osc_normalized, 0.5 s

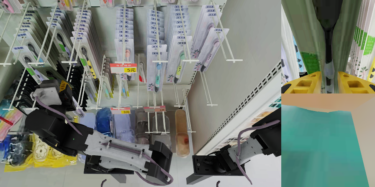R 270 -508 789, 83 -1 -56, -3 -100 -2, 94. L 193 364 822, 99 12 -1, 12 -99 0, 18. Camera -151 80 1371, 49 2 -87, 1 -100 -2

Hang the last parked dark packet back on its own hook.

[0.000, 0.000, 0.000, 0.000, 0.000, 0.000, -1.00, 0.066, 0.006, -0.004, -0.010, 0.002, 0.042, 1.00]
